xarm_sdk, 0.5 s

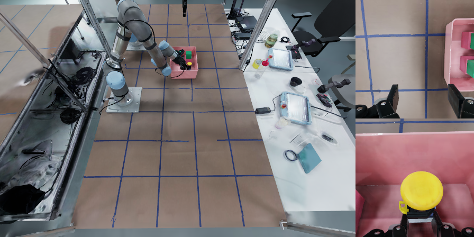R 515 -46 37, 66 1 -75, 0 -100 0, 33. L 485 277 335, 0 0 -100, 0 -100 0, 65. Camera 429 -1117 1012, 0 49 -87, 100 0 0
right.set_servo_cartesian([514.8, -45.5, 37.0, -179.7, -41.1, 0.1])
right.set_gripper_position(325)
left.set_servo_cartesian([484.5, 276.8, 335.0, -180.0, 0.1, 0.0])
left.set_gripper_position(635)

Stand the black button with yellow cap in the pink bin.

right.set_servo_cartesian([514.7, -45.0, 29.1, -179.8, -41.0, 0.0])
right.set_gripper_position(1)
left.set_servo_cartesian([484.6, 276.8, 335.0, -180.0, 0.0, 0.0])
